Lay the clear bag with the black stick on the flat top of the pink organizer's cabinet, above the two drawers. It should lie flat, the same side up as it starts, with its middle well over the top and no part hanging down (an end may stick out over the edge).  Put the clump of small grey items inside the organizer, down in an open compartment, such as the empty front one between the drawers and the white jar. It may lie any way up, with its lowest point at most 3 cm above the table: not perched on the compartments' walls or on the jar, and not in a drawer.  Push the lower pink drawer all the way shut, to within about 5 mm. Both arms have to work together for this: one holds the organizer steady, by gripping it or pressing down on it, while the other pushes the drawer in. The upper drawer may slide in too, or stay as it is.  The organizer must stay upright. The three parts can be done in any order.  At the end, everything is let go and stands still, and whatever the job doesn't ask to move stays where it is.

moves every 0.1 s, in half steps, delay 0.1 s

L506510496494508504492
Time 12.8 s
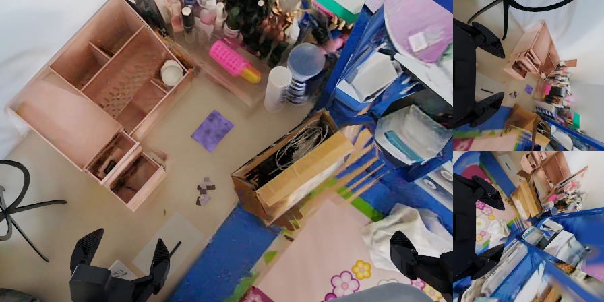C575 R575700273493583556599497517093e633664186 L464734276515557581599499483093e440663146

L513520493485516507492
L523526494477526510493
L528530494473532514500e427538569
L530530496473536516500e426546589
L532532496473538516500
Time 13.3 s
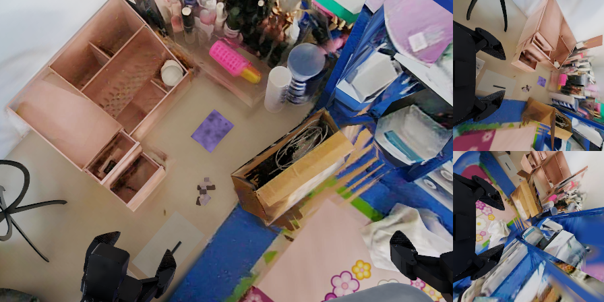C575 R575700273493583556599497517093e633664186 L468742271523574563593501464084e430668156

L532532498473538514500
L530534500473538516500
L520536501479528513500
L518534505487518507500
L510540499494508504500
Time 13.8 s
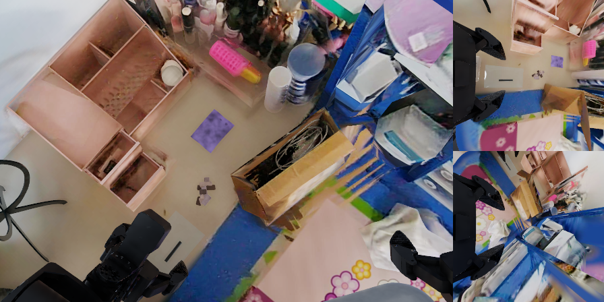C575 R575700273493583556599497517093e633664186 L475752269528589536578500438084e419679182

L506540500
L500526496
L498510498
hold
hold
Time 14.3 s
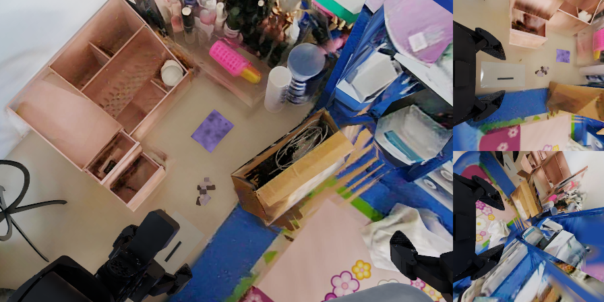C575 R575700273493583556599497517093e633664186 L476758269528590533577500436084e419680185

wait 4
L500504500
L500508500
L498510500
L498510498
L498510498
L500510498
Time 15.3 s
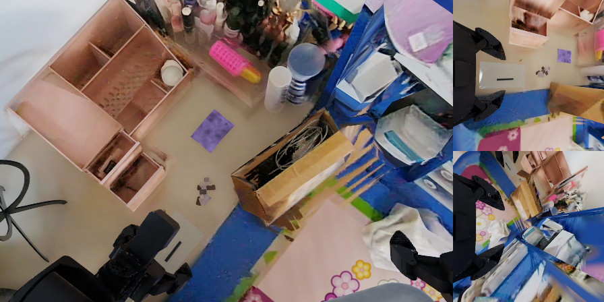C575 R575700273493583556599497517093e633664186 L476760269528590534577500436084e419680185

L500512498
L500500500
L500500500500500500500
hold
hold
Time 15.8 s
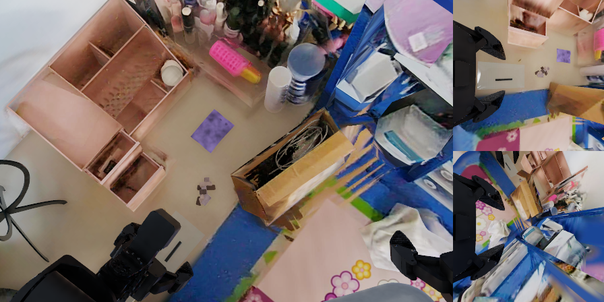C575 R575700273493583556599497517093e633664186 L477760270528589534577500436086e419680185

L498496498
L498492498
L500494498500500500460
L502496498500500500460
L500498498500500500460
